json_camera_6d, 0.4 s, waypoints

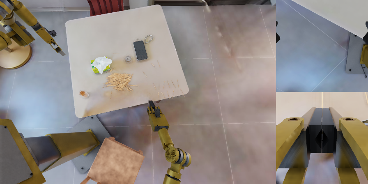R 82 71 913, -17 -53 83, 98 1 21, 0. L -506 -274 913, 1 26 97, 64 74 -21, 90. Camera 952, 1 -25 -97
{"right": {"position": [0.082, 0.071, 0.913], "rotation": [0.115, -0.851, -0.512, 0.979, 0.009, 0.206], "gripper": 0.000}, "left": {"position": [-0.506, -0.274, 0.913], "rotation": [0.765, -0.623, 0.160, 0.644, 0.737, -0.207], "gripper": 0.090}}

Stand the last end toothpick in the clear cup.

{"right": {"position": [0.028, 0.046, 0.877], "rotation": [0.401, -0.827, -0.395, 0.902, 0.281, 0.328], "gripper": 0.000}, "left": {"position": [-0.507, -0.276, 0.913], "rotation": [0.765, -0.624, 0.159, 0.644, 0.737, -0.206], "gripper": 0.090}}
